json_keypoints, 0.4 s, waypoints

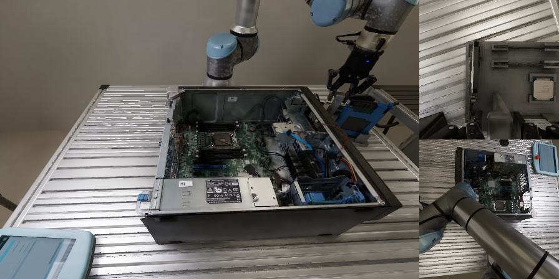R 239 395 128, 0 -1 -100, 33 94 -1, 43. Camera 765 -100 477, -69 6 -72, 6 100 3
{"arm": {"points": [239.8, 395.5, 247.6, 228.8, 364.7, 127.9, 249.6, 424.6, 127.4]}}

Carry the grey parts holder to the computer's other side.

{"arm": {"points": [239.5, 395.3, 247.4, 235.7, 384.9, 127.5, 242.3, 404.1, 127.4]}}
